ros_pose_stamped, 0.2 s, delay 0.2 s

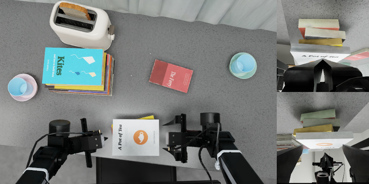R 223 -129 118, -1 75 -66, -100 3 5, 83. L 219 103 120, 10 -75 -65, 99 15 -3, 0. Camera 310 -9 961, 10 -2 -99, -1 -100 2
right_pose: {position: {x: 0.2231, y: -0.1286, z: 0.1184}, orientation: {x: -0.626, y: 0.662, z: 0.304, w: 0.279}}
right_gripper: {position: 0.0835}
left_pose: {position: {x: 0.2191, y: 0.1035, z: 0.1200}, orientation: {x: 0.588, y: 0.692, z: -0.282, w: 0.309}}
left_gripper: {position: 0.0000}

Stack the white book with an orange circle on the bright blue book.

right_pose: {position: {x: 0.2171, y: -0.1315, z: 0.1164}, orientation: {x: -0.629, y: 0.658, z: 0.305, w: 0.279}}
right_gripper: {position: 0.0838}
left_pose: {position: {x: 0.2208, y: 0.1015, z: 0.1173}, orientation: {x: 0.586, y: 0.696, z: -0.271, w: 0.312}}
